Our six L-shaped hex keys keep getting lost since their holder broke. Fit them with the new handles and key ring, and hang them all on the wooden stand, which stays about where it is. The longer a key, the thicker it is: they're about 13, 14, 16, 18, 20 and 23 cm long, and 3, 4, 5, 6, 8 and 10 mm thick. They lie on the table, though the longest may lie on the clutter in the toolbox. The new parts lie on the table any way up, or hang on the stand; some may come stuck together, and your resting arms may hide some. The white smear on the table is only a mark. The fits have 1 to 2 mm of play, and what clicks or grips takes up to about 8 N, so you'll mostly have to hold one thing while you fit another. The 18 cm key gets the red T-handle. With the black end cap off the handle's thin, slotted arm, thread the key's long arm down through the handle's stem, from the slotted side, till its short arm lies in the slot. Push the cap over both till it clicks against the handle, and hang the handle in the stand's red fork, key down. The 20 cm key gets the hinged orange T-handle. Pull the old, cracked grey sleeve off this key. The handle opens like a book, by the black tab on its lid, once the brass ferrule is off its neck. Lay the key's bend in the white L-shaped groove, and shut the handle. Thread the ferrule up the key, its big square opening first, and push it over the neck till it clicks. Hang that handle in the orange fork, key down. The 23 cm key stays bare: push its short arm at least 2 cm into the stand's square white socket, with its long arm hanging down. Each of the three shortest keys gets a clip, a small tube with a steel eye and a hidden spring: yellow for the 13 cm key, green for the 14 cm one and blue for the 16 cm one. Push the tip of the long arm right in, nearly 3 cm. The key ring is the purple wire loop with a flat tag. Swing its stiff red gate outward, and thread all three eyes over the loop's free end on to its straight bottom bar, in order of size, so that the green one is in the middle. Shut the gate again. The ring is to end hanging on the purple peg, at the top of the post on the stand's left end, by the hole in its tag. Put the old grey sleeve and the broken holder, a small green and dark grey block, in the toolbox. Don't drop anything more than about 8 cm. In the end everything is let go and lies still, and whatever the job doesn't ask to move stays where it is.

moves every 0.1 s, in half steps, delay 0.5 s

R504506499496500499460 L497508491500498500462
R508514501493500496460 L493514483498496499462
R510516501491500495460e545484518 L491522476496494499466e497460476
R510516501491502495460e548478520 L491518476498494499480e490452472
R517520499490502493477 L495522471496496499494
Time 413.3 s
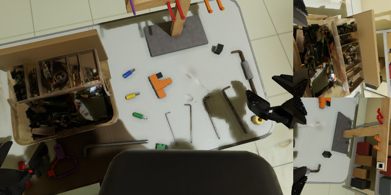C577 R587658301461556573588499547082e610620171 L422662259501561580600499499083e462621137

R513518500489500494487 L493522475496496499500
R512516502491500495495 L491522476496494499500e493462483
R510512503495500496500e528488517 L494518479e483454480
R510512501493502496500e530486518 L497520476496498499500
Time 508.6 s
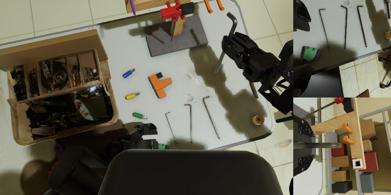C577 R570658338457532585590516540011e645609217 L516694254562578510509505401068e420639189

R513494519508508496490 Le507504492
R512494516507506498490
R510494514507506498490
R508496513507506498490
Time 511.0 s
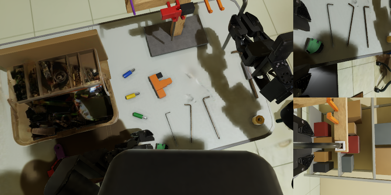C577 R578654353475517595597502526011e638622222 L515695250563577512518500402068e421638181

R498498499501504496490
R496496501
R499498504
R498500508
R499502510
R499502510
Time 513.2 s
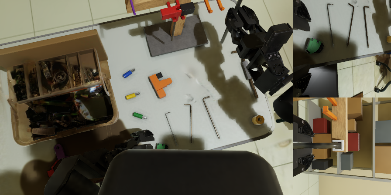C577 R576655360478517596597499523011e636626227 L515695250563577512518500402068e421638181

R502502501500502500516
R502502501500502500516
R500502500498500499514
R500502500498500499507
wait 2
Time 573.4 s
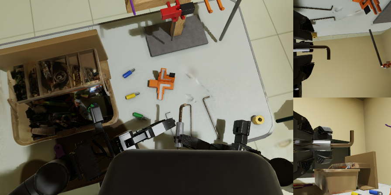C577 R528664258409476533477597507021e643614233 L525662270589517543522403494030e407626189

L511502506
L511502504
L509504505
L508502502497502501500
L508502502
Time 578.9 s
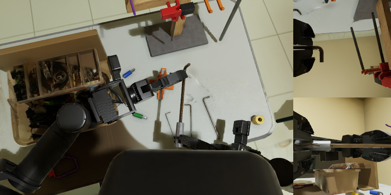C577 R528664258409476533477597507021e643614233 L535663307589519541523403495009e425641216

L500494515
L500494515
L500496513e511506506
L500496513e511506504
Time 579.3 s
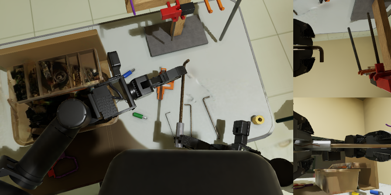C577 R528664258409476533477597507021e643614232 L535663309589519542523403495009e426641218

L498494514
L498496514
L500494515
L500494515
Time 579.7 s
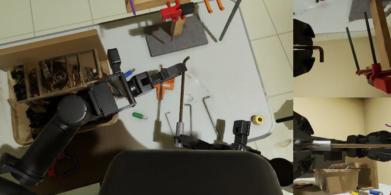C577 R528664258409476533477597507021e643614233 L535663312589519542523403495009e427641220

L500494513
L499494508
L501494504
L499494502
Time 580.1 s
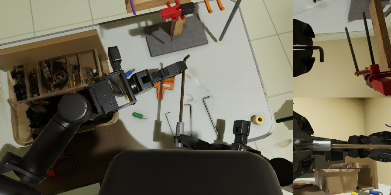C577 R528664258409476533477597507021e643614233 L535663313589519542523403495009e428642221

L499494502
L499494502
L499494502
L499494502
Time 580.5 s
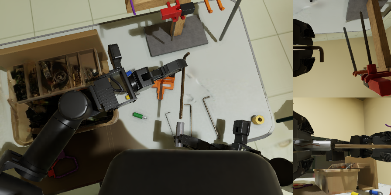C577 R528664258409476533477597507021e643614233 L535663315589519542523403495009e429642222

L499496502
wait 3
L496512499501500504492
L492524499499500510492
L490532499498502514492
L489532496500502515492
L489534496500502515492
L490532497498502512492
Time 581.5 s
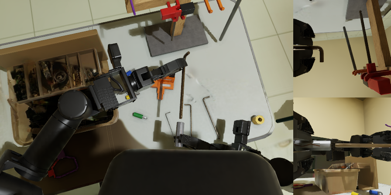C577 R528664258409476533477597507021e643614233 L535662315589519542523403495009e429641223

L490528493498500512492
L488530486498500512492
L492530481499502510492
L492532481498502512492
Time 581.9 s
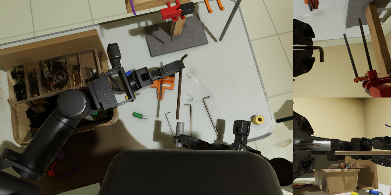C577 R528664258409476533477597507021e643614233 L533667315587526541531405495009e428641223

L490530480498502512492
L490528480498500512492
L489530482498500512492e499504485
L491528482498502512492
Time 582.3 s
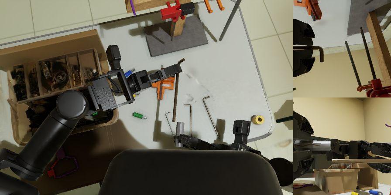C577 R528664258409476533477597507021e643614233 L531672313585533540538408495009e427640223

L488528484500502515492
L488526484499502516492
L490528480497502516492
L491526482498502514492
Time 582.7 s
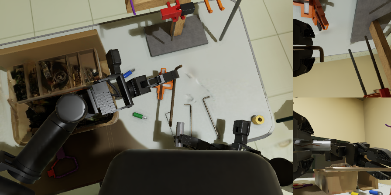C577 R528664258409476533477597507021e643614233 L530677310583540539545411496009e425640221

L488522484499502523492
L486520485498502533492
L491508489497504535492
L495502494497506535492
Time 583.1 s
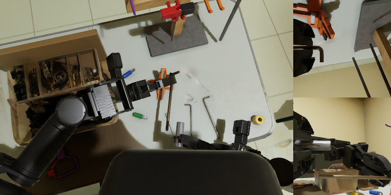C577 R528664258409476533477597507021e643614233 L528682307579549538554416496009e425640220

L497498495499506535492
L497498497499504535492e530504532
L497500495497504535492e533506534
L497498495498504533492
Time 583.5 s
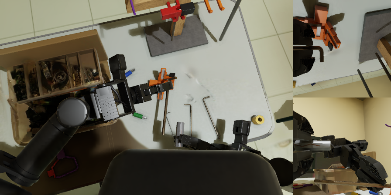C577 R528664258409476533477597507021e643614233 L524687304568564536569428497009e424639221

L495500496497504535492
L495502494497506535492
L497502497497506535492
L495504496497504535492
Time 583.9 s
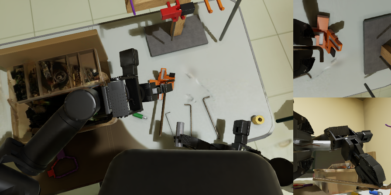C577 R528664258409476533477597507021e643614233 L522688303550580533586448496009e428639228

L499508497498502520492
L502510501499502508492e495480523
L495514503e485476520
L492512506
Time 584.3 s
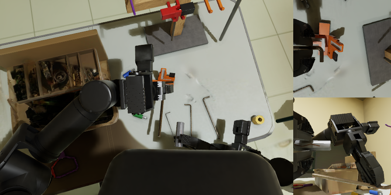C577 R528664258409476533477597507021e643614233 L520688302529591530596471495009e435638236

L492514504
L495514503499500504492
L495514503e491484514
L497512503e488480517
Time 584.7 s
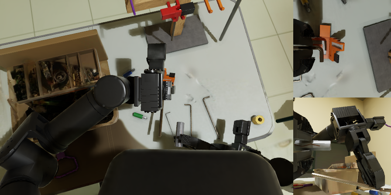C577 R528664258409476533477597507021e643614233 L521689302518594529598483493009e438636242

L492512504501500504492
L493514502
L495512503
L497512503501498503492
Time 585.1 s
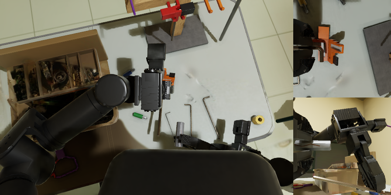C577 R528664258409476533477597507021e643614233 L520691303517594528598484493009e437634244

L497510501e496484513
L498508499e494484513
L493504502
L496504501
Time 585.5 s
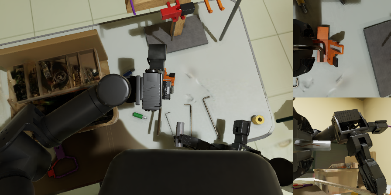C577 R528664258409476533477597507021e643614233 L520693303516595528599485493009e436632246

L496504499
L496504499
L496502501
hold
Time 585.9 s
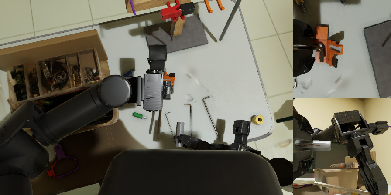C577 R528664258409476533477597507021e643614233 L520694304515594529599486493009e436630247

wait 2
L498506499501500503492
L499512497505502504492
L501512496
L504510495
L503510499
L503512499
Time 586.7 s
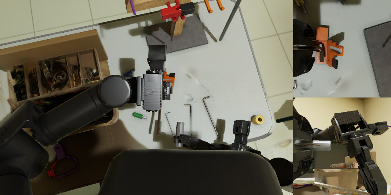C577 R528664258409476533477597507021e643614233 L519695304515595529599487493009e435630247

L503508499e494490506
L502504501e491488508
L495502503
L494502506
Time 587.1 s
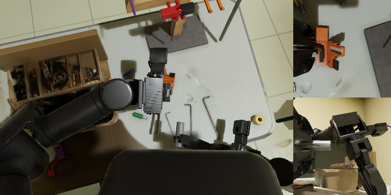C577 R528664258409476533477597507021e643614233 L519697304513594531599488492009e435631247

L496502507
L496502505506502514492
L499502502512506529492
L511500497510504520492
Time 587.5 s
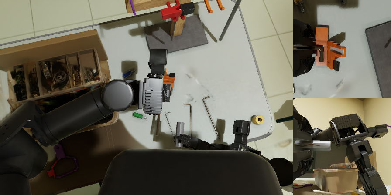C577 R528664258409476533477597507021e643614233 L519698304513594531599488492009e435630248

L511498499507498504492e506490513
L505500504503492499492e501490511
L505498506500492500492
L505498506500494500514
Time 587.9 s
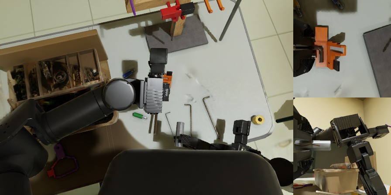C577 R528664258409476533477597507021e643614233 L517699305506594534600496492009e436629249

L508496502500498500510
L504498501500500500508
L504498499e498490508
Le498490508
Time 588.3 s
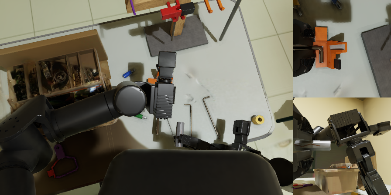C577 R528664258409476533477597507021e643614233 L518699306500593538600502494009e439628251

hold
hold
hold
hold
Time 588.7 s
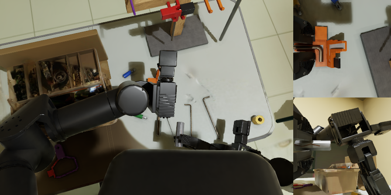C577 R528664258409476533477597507021e643614233 L518699306499593538600502496018e440628252

hold
L499488496
L498478493
L498472493
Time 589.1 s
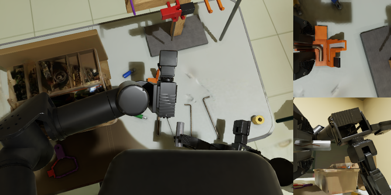C577 R528664258409476533477597507021e643614233 L519699306500593538600502496018e440627252

L498470493
L498470493e484476512
L492472498503502499500e477470514
L483474501504504499500
L481476500504502499500
L483476501504502499500
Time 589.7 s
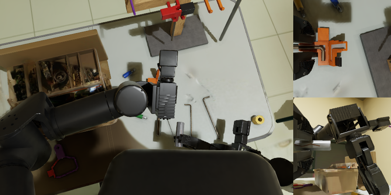C577 R528664258409476533477597507021e643614233 L518695304500593537600502496018e438626253

L482474503504502499500e473470506
L480474502504502499500e472464508
L480474502506502500500
L485480500
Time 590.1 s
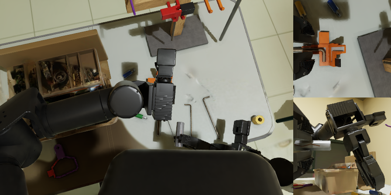C577 R528664258409476533477597507021e643614233 L516689304501592539600501495018e434622254

R491498501503498497490 L485480501503502499500
R482498503504496493490 L482476503504502499500e476468503
R479494506506494494490 L480474504504502499500e473462504
R479494506506494495490 L481476500504504499500
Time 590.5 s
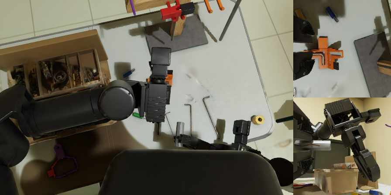C577 R528664258409476533477597507021e643614233 L513684304502591542600501493018e429618254

R477494505506496495490 L480476502504504499500
R477494505506496494490 L481476500504504499500
R477494505508494494490 L482474503504502499500
R479494506508494496490 L482476503504502499500e478468497
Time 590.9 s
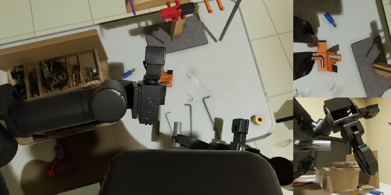C577 R526664259407479531480598508021e643614233 L510680304504590544600500492018e425614254

R479494506506496495490 L481476500505502497500e476464497
R478494503506496495490 L477478499506502500500
R478492503506494495490 L478480497504502499500
R477494505506494494490 L480478498504504499500
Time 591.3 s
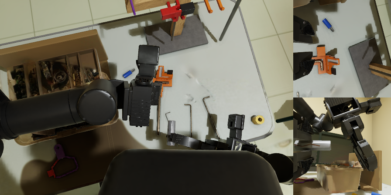C577 R521664260405482527484598512021e642614234 L506676304505589546599500490018e420609253

R477494505506494494490 L477476499506504500500
R478494503506494495490 L479476500506502500500
R478492503506496495490 L479478500504502499500
R477494505506496495490 L481478500505504497500e478472484
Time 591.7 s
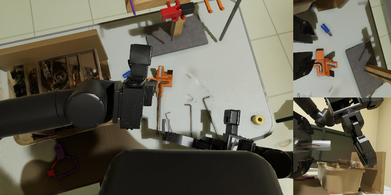C577 R517663260404485523488598516021e642615236 L502671303507587549599499488018e415604251

R478494503506494495490 L477478499505502497500e474472481
R477494505506494494490 L474482496506502500500
R477492505506494494490 L477482495506502500500
R478492503508494496490 L477484493504504499500
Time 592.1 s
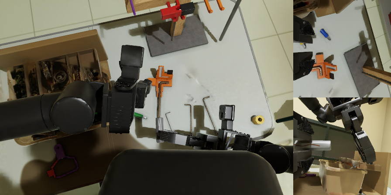C577 R513663261402488518492598519021e641615237 L498667303508585551599499486018e411601247

R478494503508496496490 L477482495504504499500
R478496503506496494490 L474480496506502500500
R478494503506494494490 L476480497507502498500
R477492505506494495490 L477482495507504498500
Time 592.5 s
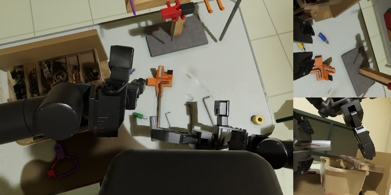C577 R509663262401493515496597523021e640616239 L494663302510583554599498484018e406597243

R477492505506494495490 L475482494506504500500
R478494503506494495490 L475484492
R478494503508496494490e491514501 L475484492506502500500
R478496503508496494490 L475484492507502498500
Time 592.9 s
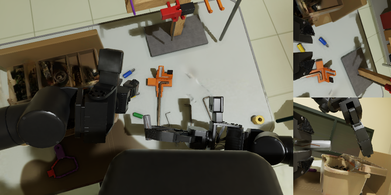C577 R505662263401497511500596527021e639618240 L489660300512582556598498482018e401594237

R478494503506494495490 L473486492507504498500
R477496505506494495490 L473486492506504500500
R477494505506494494490 L473486492504502499500
R478496503506494494490 L477486493504502499500
